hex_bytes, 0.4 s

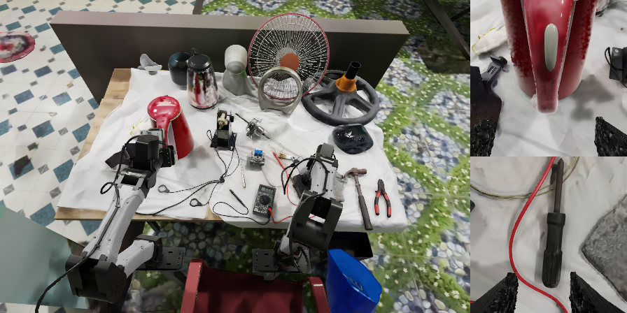R 284 905 449, -6 98 21, 92 -3 40, 38. L -252 754 510, -7 59 81, 100 0 8, 72. Camera 996, 2 84 54, 100 -2 0

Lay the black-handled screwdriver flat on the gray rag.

7E784C93682877E88799C8017FF93A7E97FA8133EC
